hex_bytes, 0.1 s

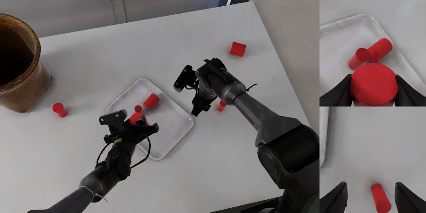R 149 815 347, 12 98 14, 51 -18 84, 53. L -68 802 264, 19 63 76, 92 -39 10, 44. Camera 901, 0 93 36, 100 0 0

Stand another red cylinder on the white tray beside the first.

7BB82680382C8078D774B7F58357FA81D877875FFF
